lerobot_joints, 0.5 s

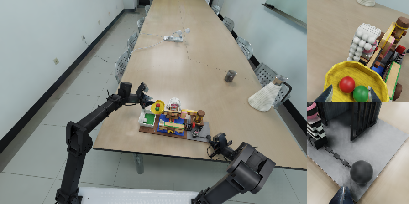R joints -47 102 45 -10 -58 -66, 324 -439 32, 75 43 -50, 51 -86 3, 0. L joints -25 130 121 -19 46 13, 500 -60 216, 25 -91 -34, -93 -32 15, 38. Camera -64 -69 820, 67 0 -74, 2 -100 2
{"right_j1.pos": -47.2, "right_j2.pos": 101.8, "right_j3.pos": 44.8, "right_j4.pos": -9.6, "right_j5.pos": -57.6, "right_j6.pos": -66.1, "right_grip.pos": 0, "left_j1.pos": -25.0, "left_j2.pos": 130.4, "left_j3.pos": 121.1, "left_j4.pos": -19.3, "left_j5.pos": 45.6, "left_j6.pos": 13.3, "left_grip.pos": 43}

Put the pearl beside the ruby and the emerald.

{"right_j1.pos": -47.2, "right_j2.pos": 101.8, "right_j3.pos": 44.8, "right_j4.pos": -9.6, "right_j5.pos": -57.6, "right_j6.pos": -66.1, "right_grip.pos": 0, "left_j1.pos": -24.0, "left_j2.pos": 130.1, "left_j3.pos": 123.4, "left_j4.pos": -27.8, "left_j5.pos": 40.5, "left_j6.pos": -5.2, "left_grip.pos": 45}
